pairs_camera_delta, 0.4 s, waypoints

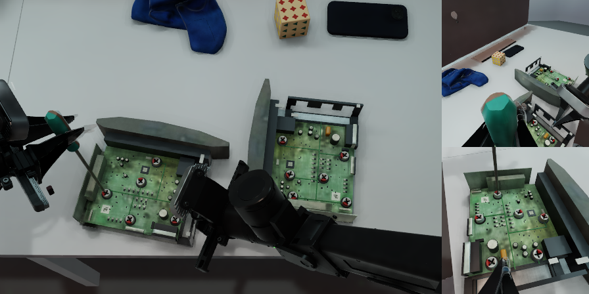R -53 95 809, -76 -9 65, 38 -86 33, 0. L -192 -24 645, 80 -40 45, 57 75 -34, 19. Camera 847, -2 -38 -93

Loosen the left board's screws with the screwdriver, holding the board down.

R: position x=+6 y=+6 z=+9 rotation rx=-1.3 ry=+2.2 rz=-0.3 | L: position x=+0 y=+6 z=+14 rotation rx=-0.4 ry=-1.2 rz=-3.6 grip=-19
